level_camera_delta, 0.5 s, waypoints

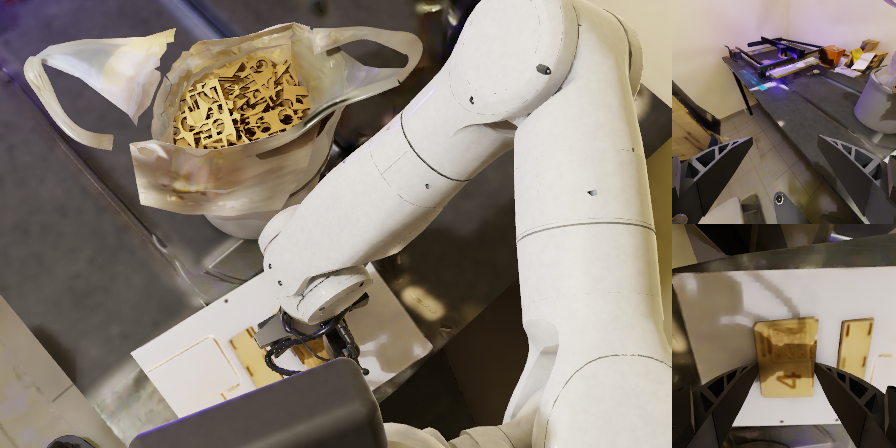R -7 1089 285, -1 100 0, -85 -1 -53, 66. L -426 893 227, -10 57 81, 99 2 11, 90. Camera 1106, 2 93 36, 100 -2 0

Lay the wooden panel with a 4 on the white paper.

R500500500500500500513
